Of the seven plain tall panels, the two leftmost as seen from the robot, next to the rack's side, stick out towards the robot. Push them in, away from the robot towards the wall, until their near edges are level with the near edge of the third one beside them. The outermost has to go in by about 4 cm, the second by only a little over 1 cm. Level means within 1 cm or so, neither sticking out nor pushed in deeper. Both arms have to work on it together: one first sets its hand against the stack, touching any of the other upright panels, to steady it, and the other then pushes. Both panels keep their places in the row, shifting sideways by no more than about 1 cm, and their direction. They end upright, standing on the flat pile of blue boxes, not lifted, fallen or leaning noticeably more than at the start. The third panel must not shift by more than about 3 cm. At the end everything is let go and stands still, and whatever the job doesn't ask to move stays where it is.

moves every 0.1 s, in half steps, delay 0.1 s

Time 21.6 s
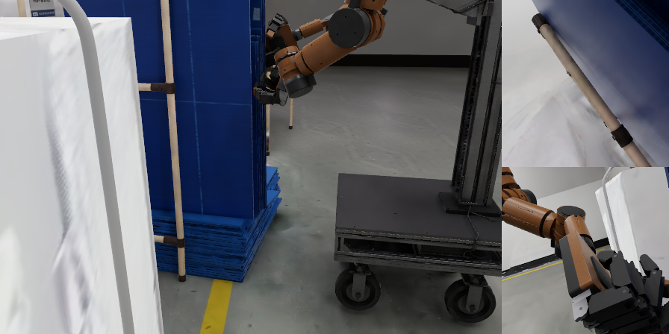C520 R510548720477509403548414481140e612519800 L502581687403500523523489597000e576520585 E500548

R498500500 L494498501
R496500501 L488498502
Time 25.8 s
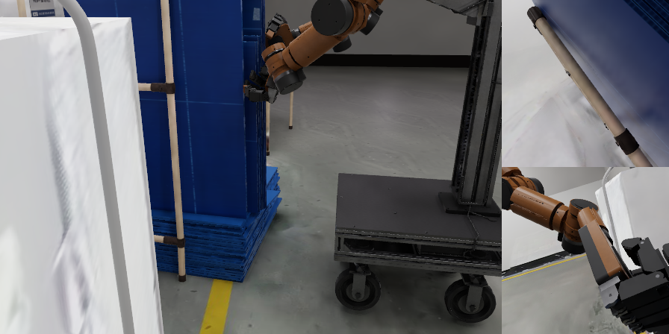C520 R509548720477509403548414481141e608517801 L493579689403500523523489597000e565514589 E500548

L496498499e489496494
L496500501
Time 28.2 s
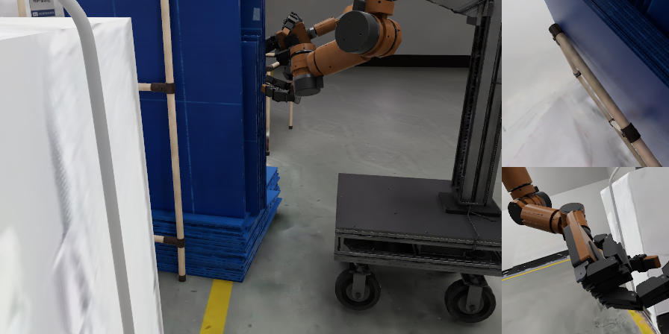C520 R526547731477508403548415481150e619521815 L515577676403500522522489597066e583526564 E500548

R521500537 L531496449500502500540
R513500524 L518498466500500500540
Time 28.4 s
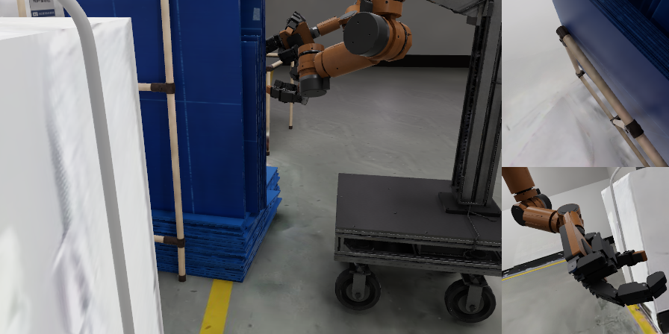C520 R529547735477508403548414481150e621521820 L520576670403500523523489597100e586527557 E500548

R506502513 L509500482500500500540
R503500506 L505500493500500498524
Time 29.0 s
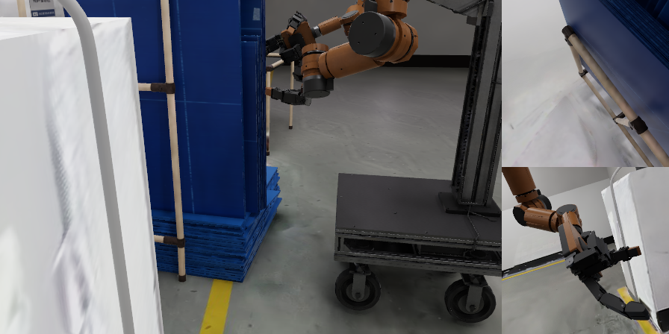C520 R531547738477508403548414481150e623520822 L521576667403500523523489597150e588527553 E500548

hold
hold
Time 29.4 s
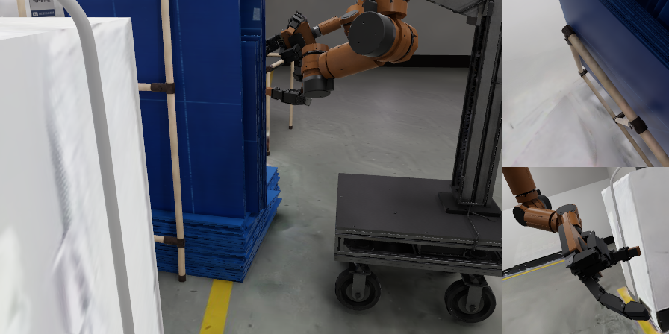C520 R531547738477508403548414481150e623520822 L521576667403500523523489597150e588527553 E500548

hold
hold
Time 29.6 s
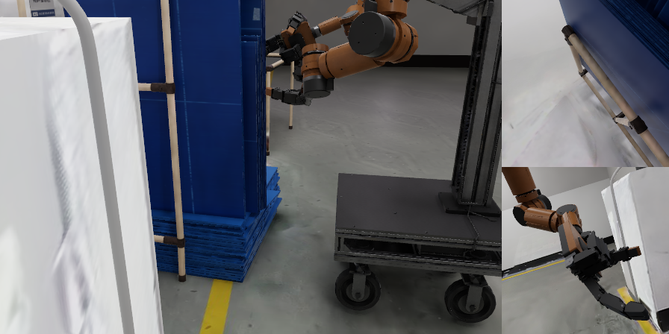C520 R531547738477508403548414481150e623520822 L521576667403500523523489597150e588527553 E500548

hold
hold
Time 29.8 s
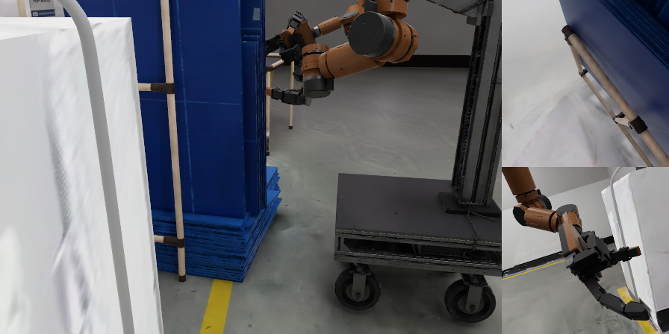C520 R531547738477508403548414481150e623520822 L521576667403500523523489597150e588527553 E500548

hold
hold
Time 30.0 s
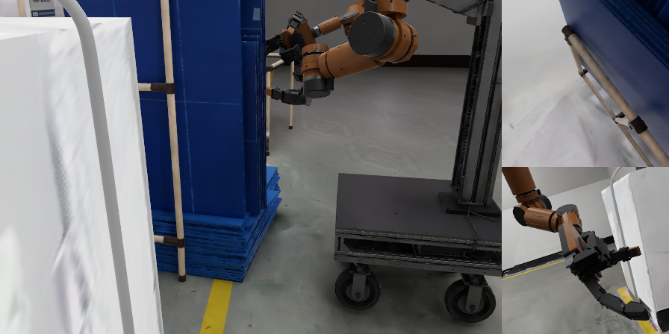C520 R531547738477508403548414481150e623520822 L521576667403500523523489597150e588527553 E500548

done
